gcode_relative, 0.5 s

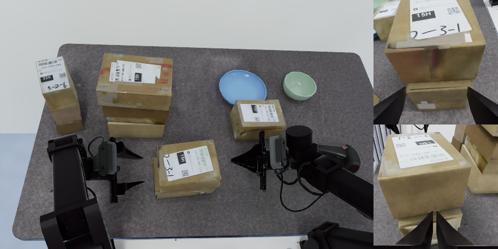R 227 -62 174, 19 90 -38, 98 -16 10, 3. L 213 209 162, 15 -88 -46, -98 -6 -21, 64. Camera -116 189 911, 53 -14 -84, -8 -99 11

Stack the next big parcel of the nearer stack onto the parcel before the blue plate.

T1 G91 G1 X-2.0 Y32.6 Z-19.0 A0.2 B0.1 C-0.3 S0.0
T2 G91 G1 X2.1 Y-32.9 Z-13.8 A0.5 B-0.2 C-0.1 S64.3
